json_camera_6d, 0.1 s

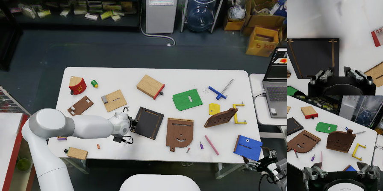R 473 245 1058, -15 -27 95, 90 -44 2, 90. L -57 134 1373, 20 -2 98, -93 -31 18, 25. Camera 1338, -2 -46 -89
{"right": {"position": [0.473, 0.245, 1.058], "rotation": [-0.412, -0.859, -0.305, 0.899, -0.438, 0.020], "gripper": 0.090}, "left": {"position": [-0.057, 0.134, 1.373], "rotation": [-0.301, 0.950, 0.080, -0.933, -0.310, 0.182], "gripper": 0.025}}

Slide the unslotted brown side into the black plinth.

{"right": {"position": [0.473, 0.245, 1.058], "rotation": [-0.412, -0.859, -0.305, 0.899, -0.438, 0.020], "gripper": 0.090}, "left": {"position": [-0.053, 0.135, 1.390], "rotation": [-0.301, 0.950, 0.079, -0.933, -0.311, 0.182], "gripper": 0.024}}
